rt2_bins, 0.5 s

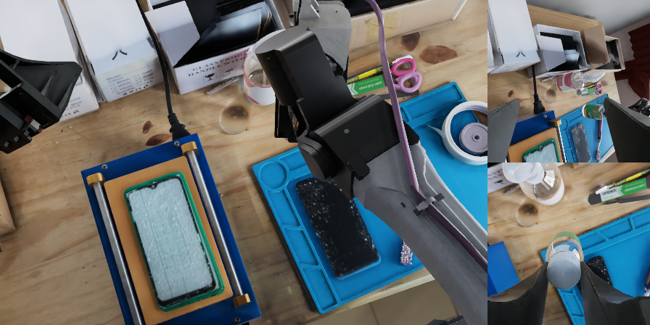R 354 -201 177, 60 -21 -77, -37 -93 -3, 31. L 448 74 295, 73 -59 -35, -23 -69 69, 87. Camera 94 -15 952, 27 -11 -96, -38 -93 0

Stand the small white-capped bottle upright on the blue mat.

0 101 94 123 126 127 130 195 128 128 128 128 128 128 1
